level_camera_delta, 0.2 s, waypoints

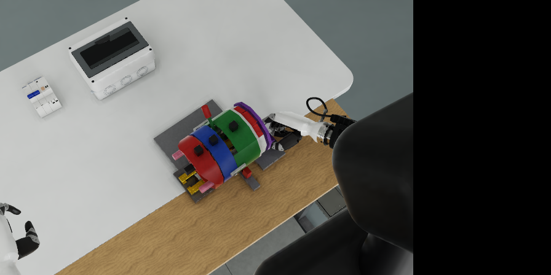R 147 1135 515, -84 21 -50, -54 -23 81, 19, tips -110 117 151, -123 162 166, -106 114 121, -122 112 104, -143 110 95. L -343 884 244, 31 61 73, -66 -41 62, 20, tips 48 116 186, 51 172 197, 52 125 145, 71 130 131, 93 133 126. Camera 1173, 0 91 42, 100 0 0

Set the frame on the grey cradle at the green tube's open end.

R499500496499499500506t500500500i500500500 L500500500500500500505t500501500i500500500
